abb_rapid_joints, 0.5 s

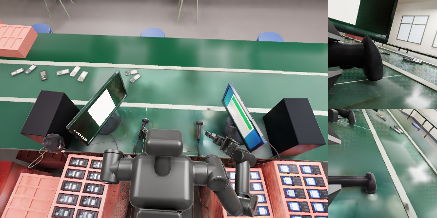R joints 33 -29 -30 -119 -70 58 14, 334 -312 172, 65 53 -54, 9 -76 -65, 62. L joints -6 4 -48 -73 1 57 78, 397 172 48, 77 62 -13, 7 -28 -96, 43. Camera -138 -12 1441, 46 2 -89, 5 -100 0
T_ROB_R: MoveAbsJ [33.0,-29.4,-29.6,-119.4,-70.4,57.6,13.6], vmax, fine, tool0;
T_ROB_R: g_MoveTo 61.9;
T_ROB_L: MoveAbsJ [-5.8,4.2,-48.3,-72.6,0.7,57.2,78.0], vmax, fine, tool0;
T_ROB_L: g_MoveTo 43.5;

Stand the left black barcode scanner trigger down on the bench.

T_ROB_R: g_MoveTo 62.5;
T_ROB_L: MoveAbsJ [-6.0,3.9,-48.2,-72.0,0.7,57.0,78.0], vmax, fine, tool0;
T_ROB_L: g_MoveTo 55.4;
